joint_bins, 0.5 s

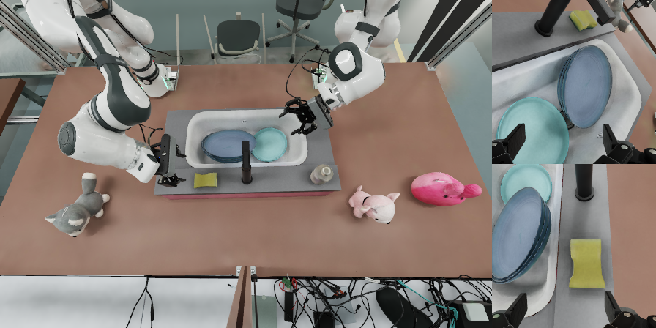R joints 7 22 14 -95 23 117 -82, 600 -217 269, -10 42 -90, 99 6 -8, 87. L joints -21 -10 -13 -146 -86 145 68, 410 171 252, 16 -76 -63, -55 -60 58, 89. Camera 826 24 937, -34 -2 -94, 0 100 -2

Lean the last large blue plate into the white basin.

128 128 128 128 128 128 128 251 130 120 130 123 134 123 124 254
